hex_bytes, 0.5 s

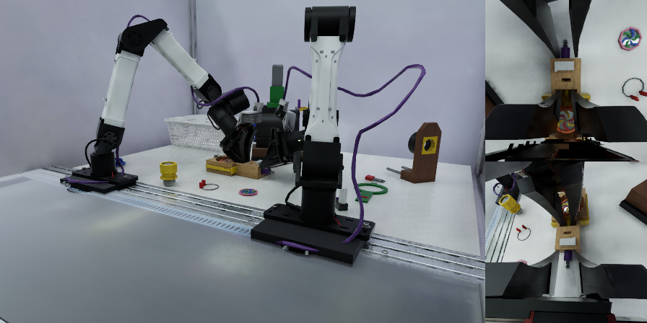R 69 239 971, -82 32 47, 54 19 82, 30. L 8 250 1014, 58 70 -42, -58 0 -81, 20. Camera 284, 0 23 97, 100 0 0

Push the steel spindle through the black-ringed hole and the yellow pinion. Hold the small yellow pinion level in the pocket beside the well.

8907946997E079B81A97B8B98296407F97DA7E0C2D
